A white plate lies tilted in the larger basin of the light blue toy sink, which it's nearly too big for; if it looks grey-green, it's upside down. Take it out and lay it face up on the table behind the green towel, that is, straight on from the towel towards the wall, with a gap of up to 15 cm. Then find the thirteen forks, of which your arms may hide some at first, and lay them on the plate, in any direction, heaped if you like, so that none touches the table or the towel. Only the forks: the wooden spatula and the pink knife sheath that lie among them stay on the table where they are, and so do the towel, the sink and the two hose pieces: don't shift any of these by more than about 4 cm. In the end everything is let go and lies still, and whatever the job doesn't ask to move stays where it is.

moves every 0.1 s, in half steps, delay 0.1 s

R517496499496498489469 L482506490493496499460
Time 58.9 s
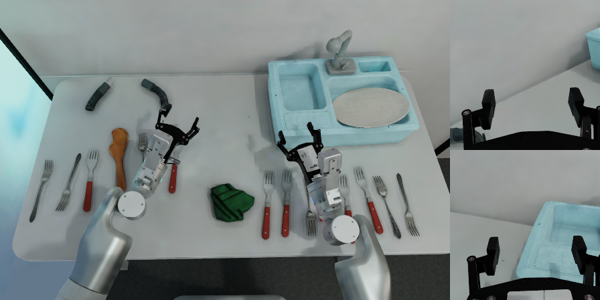C563 R542675355470492595595494530070e582684215 L473674367538492592590524464070e417681232

R534492498493494478469 L466512481484492500460
R555480498492492469480 L450516472479488500468
R561478497492492464500 L442516466474488499486
R565474498493492462500 L441518461474488499495
R564476497493490462500 L439516463474486499500
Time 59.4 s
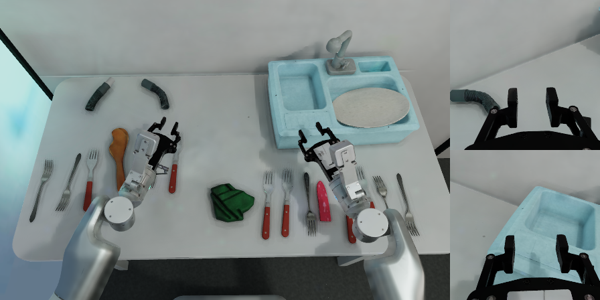C563 R553673354464507593590476537040e594678216 L462678361531509595593517468026e412680225

R565476498493488462500 L441518464474486499500
R564478497493486462500 L441516464474486499500
R565478498493486462500 L439518463474486499500
R565480498492486464500 L439516463474488499500
R567478500495484464500 L438516464474488499500
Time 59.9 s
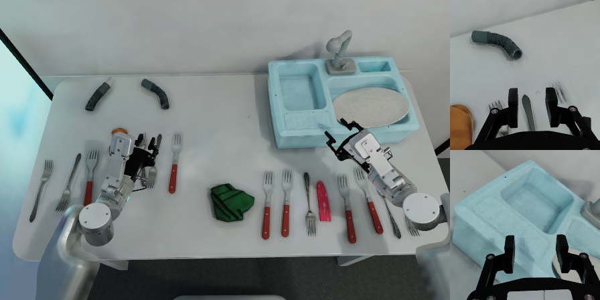C563 R567669353457527586572452551040e611664219 L447684352520532593597508477026e408679217

R567480500495484464500 L437514466476486500500
R567480500495484464500 L440516466476486500500
R564480500496482465500 L440516466474486499500
R564482500495480466500 L440516466474486499500
R564482500495480466500 L440514466474486499500
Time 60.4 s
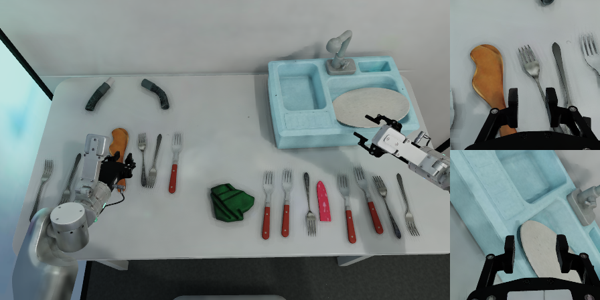C563 R583665352455546576544437564040e621648223 L432690343509554584599503487026e407678215

R562478501496480468500 L441514467476486497500e490494505
R562478501496480468500 L440512469477486499500e482488508
R562478501495478469482 L435514467475486502500
R560478502495478472482 L438514470476486500500
R537480506500488484488 L454506483486492504500
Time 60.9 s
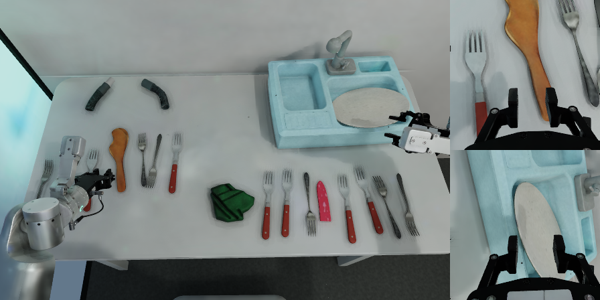C563 R598663350456564563509433574029e624639231 L418695333502573569600498499026e402675216

R527484505501490487500 L463508484489494504500e459464501
R527492500498486485500e503474521 L466510481486494501500e460462503
R528488501499488486500e504470520 L463512481485494502500
R528488501498490487500 L472510486489494501500
R517492502500496494500 L484502494494496500500e473470500
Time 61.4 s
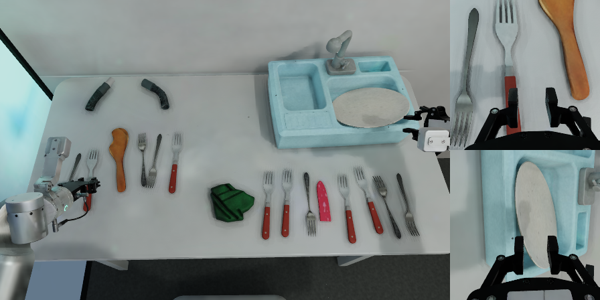C563 R605660350458570557491434575023e624635237 L409698328498581559600499505026e393666216

R509492502501496496500e505480504 L486502495496498502500e466460499
R511496499500494494500e505476504 L482506490495498503500
R518494500498494493500 L484508488492496501500
R516494500498496493500 L487506491493496499500e472460502
R511494502500496494500 L486502495494498500500e462448501
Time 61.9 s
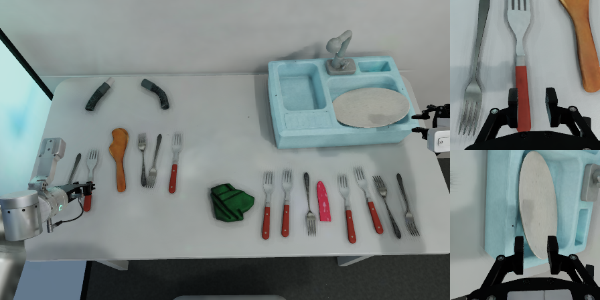C563 R609659350459573554484436575023e624631239 L406699327496583555600499508026e388661217

R510496501500494494500e503478505 L481506491493498505500
R507496501e504474501 L488506492
R508496499 L496502499e484472500
R503496500 Le484472500
L497502497
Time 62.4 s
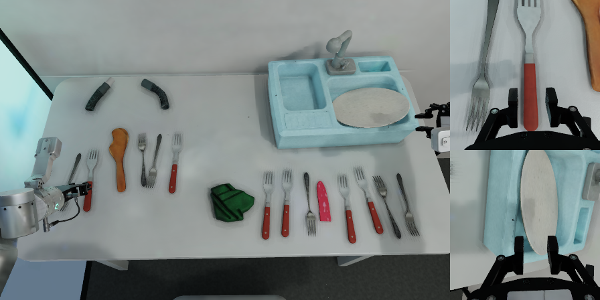C563 R610658350460575553480437575023e624629240 L403699326495585553600501510026e383653217

hold
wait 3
R502514510503498497500 L501512508
R503526518504496493500 L500526518
R503544527502494491500 L501536530e496490526
R499554534505492491500 L501542535e495490533
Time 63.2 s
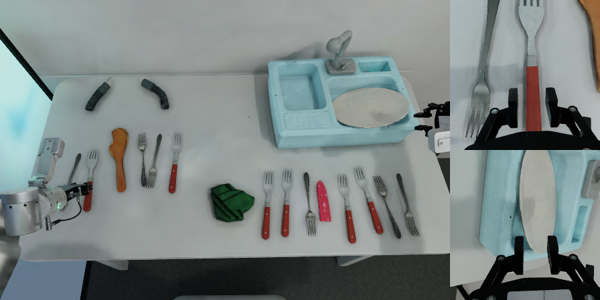C563 R611661353461575554476435573023e623629241 L403703328495585552600500509026e383653218

R500556537505494491500e488506526 L493544526
R501556535504494490500e488504526 L500546518
R502552534505494488500 L503534508
R498550536505494491500 L503520503e493488508
R492542527501496496500 L500508503501498498474e489480506
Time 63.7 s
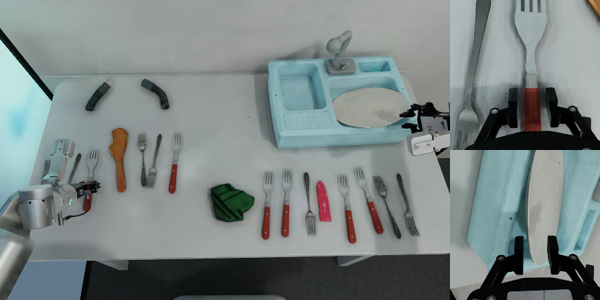C563 R612675362465575556466434567023e620632248 L403713332495585552600500509026e384653223

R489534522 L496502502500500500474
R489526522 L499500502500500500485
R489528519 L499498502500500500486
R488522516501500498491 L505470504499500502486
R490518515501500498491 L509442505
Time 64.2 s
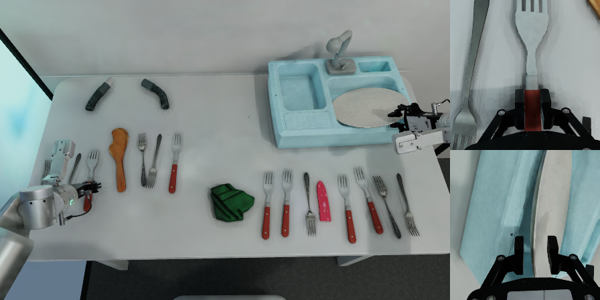C563 R610682368466575556464434566021e616634254 L403714332495586551600500510014e382651223

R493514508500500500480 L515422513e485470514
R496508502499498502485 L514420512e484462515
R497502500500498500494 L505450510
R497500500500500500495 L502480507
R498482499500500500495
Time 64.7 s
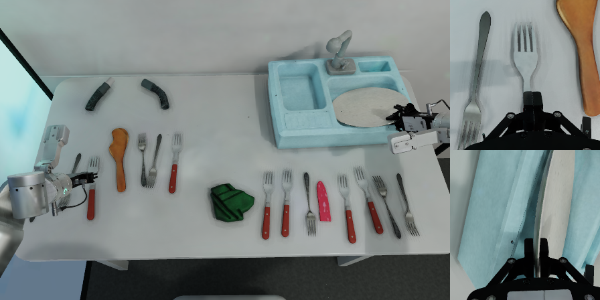C563 R609685369466575556464434566005e615635255 L405700334495585552599500510000e380646226

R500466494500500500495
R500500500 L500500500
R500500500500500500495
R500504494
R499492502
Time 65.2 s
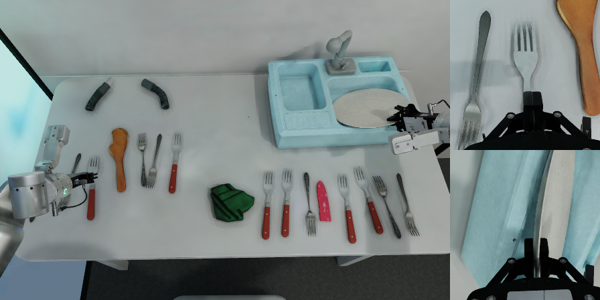C563 R609684368466577555463436567005e615635254 L405700334495585552600500510000e380646226

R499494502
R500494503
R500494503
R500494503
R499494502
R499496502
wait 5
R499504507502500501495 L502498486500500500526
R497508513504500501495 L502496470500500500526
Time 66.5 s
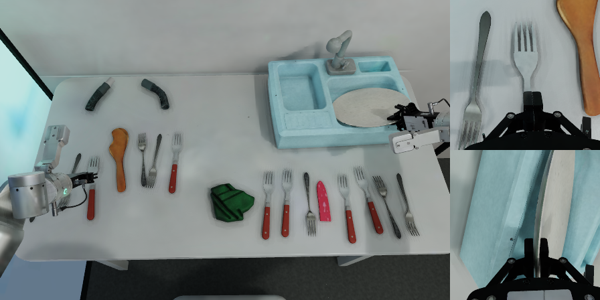C563 R609683368466576555464435567005e615634254 L405700333494585552600500510003e380645226

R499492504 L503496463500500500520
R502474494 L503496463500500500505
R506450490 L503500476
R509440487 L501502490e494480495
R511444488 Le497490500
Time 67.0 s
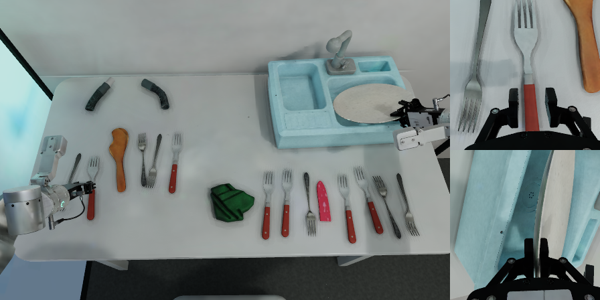C563 R609677368465575556464434566005e616633254 L406699326494585552600500510025e377638221

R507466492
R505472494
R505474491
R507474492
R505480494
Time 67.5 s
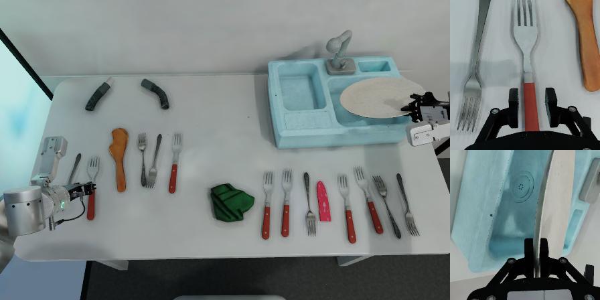C563 R611668365466575556464434566005e618630252 L406699326494585552600501510025e376637221

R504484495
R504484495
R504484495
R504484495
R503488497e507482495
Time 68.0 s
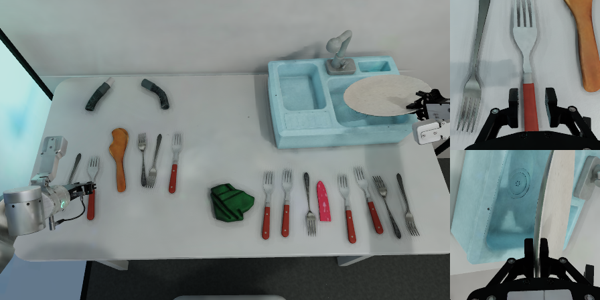C563 R611664364466575556464434566005e619629251 L406699326495585552600500510025e376637221

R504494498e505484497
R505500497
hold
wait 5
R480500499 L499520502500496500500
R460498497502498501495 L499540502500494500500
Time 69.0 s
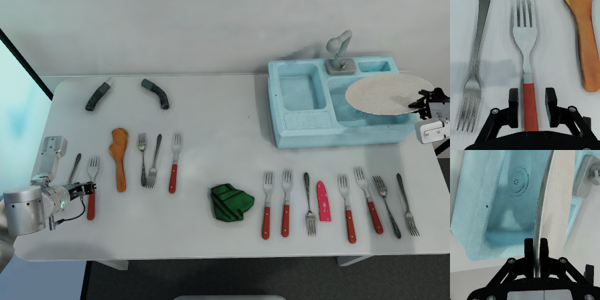C563 R611663364466575556464434566005e620627250 L406699326494585552599500510025e377638221

R438498491505496504495 L498562499500494500500
R433500489505496504495 L497574497498494499500
R428502488503496503495 L500560494
R428500491503496503495 L500536494
R428500491505496504495 L498516499500498500474
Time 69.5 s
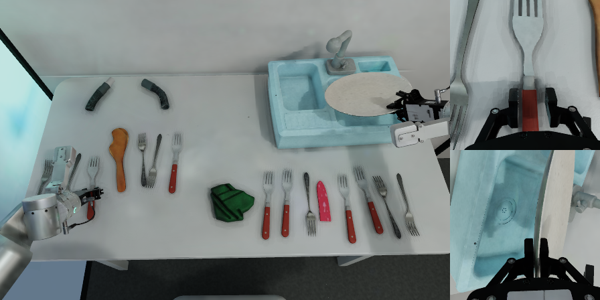C563 R596662362463572558465431563005e621628246 L406712327493585552599500514025e379644221

R428500491506496502495 L498510496499500502474
R427504489 L497506497499500502486
R427504489503496503495 L497506497499500502487
R427506489505496504495 L503478500499500502487
R427510489 L509450502
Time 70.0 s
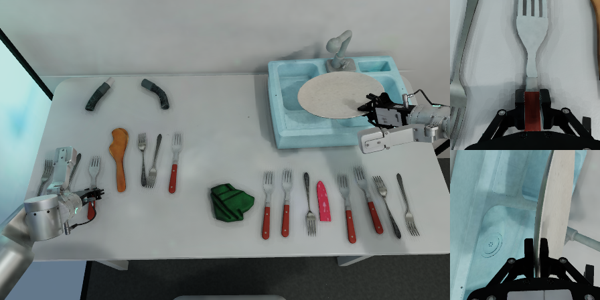C563 R578661360460569560466427560005e622630244 L406713327492585552599500515014e379645221

R426510491503496503495 L512426511
R423510491505494504495 L511420512
R426514491503496503495 L508450509
R424516490503496503495 L501480508
R424514490504496501495
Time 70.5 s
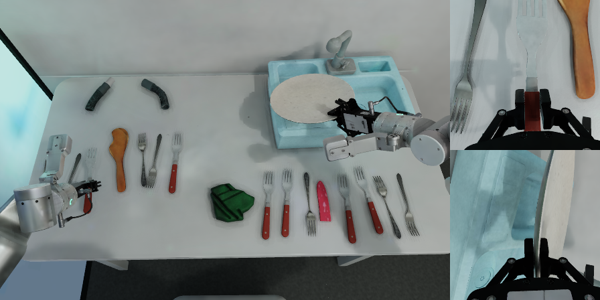C563 R560663358457566562467425557005e621632246 L409700328492585552599500515014e378643223

R424516490503496503495
R424518490505496504495
R427518489505496504495
R427524489503494503496
R427526489505494504495
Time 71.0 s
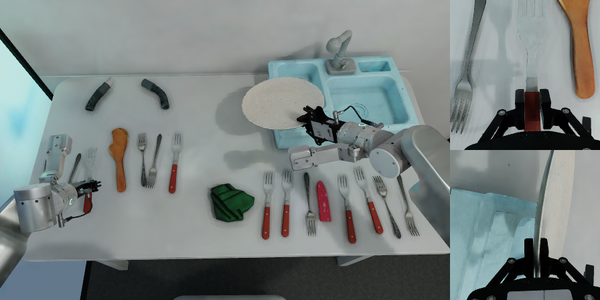C563 R542666356454562563467422553005e618637249 L409700328492585552599501514014e378643223

R428528488505496504495
R428532488503496503496
R428534488505496504495
R431534488505496504495
R438544486503494505496
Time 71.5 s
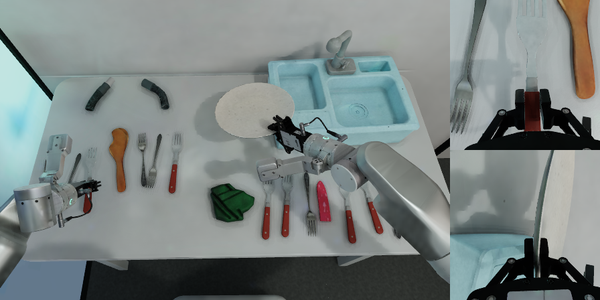C563 R525673354450558565469418549005e613643253 L409700328492585552599501514014e378643223

R442552487503494505496e473542503
R450558488505496504495e473544500
R457562489503496505495
R462566488503496505495
R467570489503498505495
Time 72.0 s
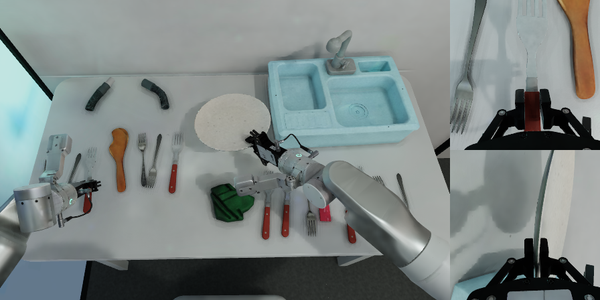C563 R513685352445552565471415543005e607651254 L408700328492585552599501514014e378643223

R475566489
R485558492502498501495
R490546496
R493530496
R494524498
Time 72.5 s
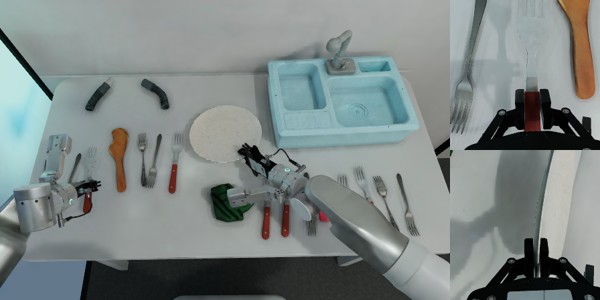C563 R509699350443550566472413541005e604657253 L408700328492585552599501514014e378643223

R497522500
R497524497
R497520497
R496518499
R496514499
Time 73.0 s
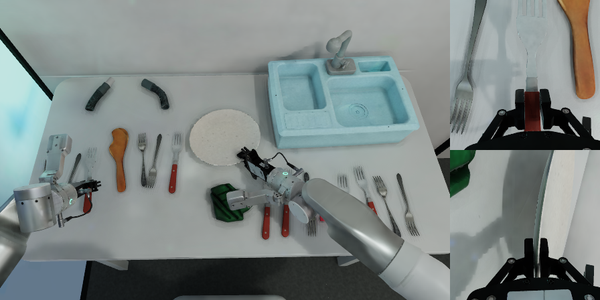C563 R508704351443550566472413541005e603658252 L408700328492585552599501514014e378643223

R497514497
R497514497
R497514497
R496508499
R496502499
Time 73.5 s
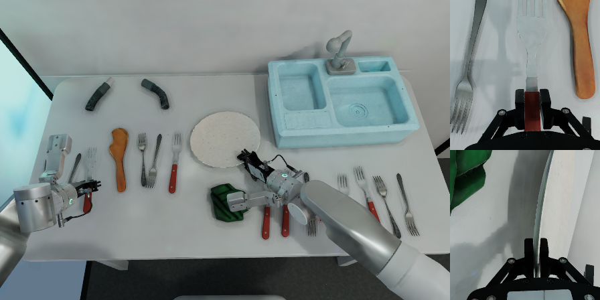C563 R509707350443550566472413542005e602659252 L408700328492585552599501514014e378643223

R496500499
R496500499
hold
hold
R498500499500498500514
R500500500500498500509
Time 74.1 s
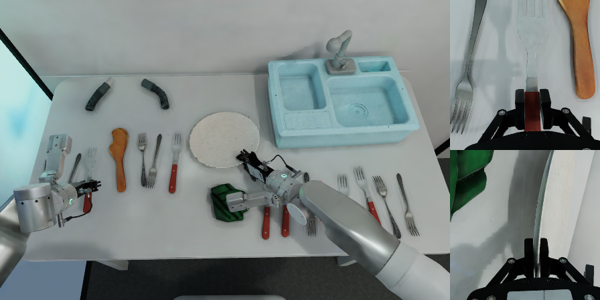C563 R508707350443549565472413541006e602659252 L408700328492585552599501514014e378643223

R502502501500500500506
hold
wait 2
R508500491
R514500483
R522502474
